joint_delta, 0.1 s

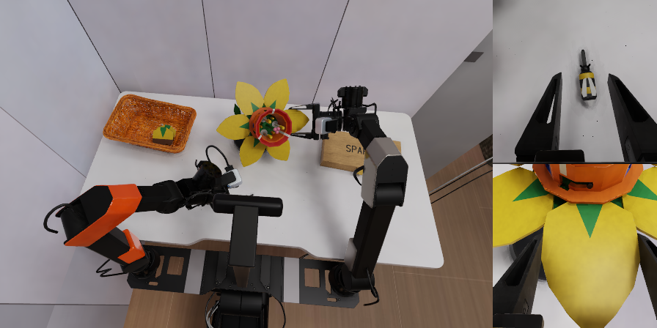R joints 7 119 -101 26 72 -92, 412 -112 201, 7 97 -23, 71 11 70, 73. L joints -54 89 -42 -6 -4 10, 210 36 84, 35 -64 -69, -89 -46 -3, 38. Camera -106 -4 889, 46 2 -89, 8 -100 1

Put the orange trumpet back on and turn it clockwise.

R500500500500500500487 L472528596377546436499
